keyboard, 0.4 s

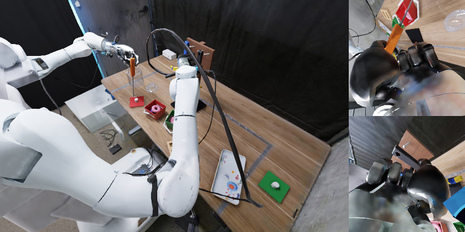R 116 401 670, 75 20 63, 64 1 -77, 22, tips -21 -145 242, -21 -180 244, -5 -142 145, 21 -138 143, 37 -147 131. L -246 451 766, 36 45 -81, 82 26 51, 23, tips -41 150 229, -42 185 228, -20 154 132, 0 155 130, 15 166 116. Camera 750, -1 76 65, 100 1 0

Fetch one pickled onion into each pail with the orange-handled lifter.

R> a16 f2 w20 x22 L> x23
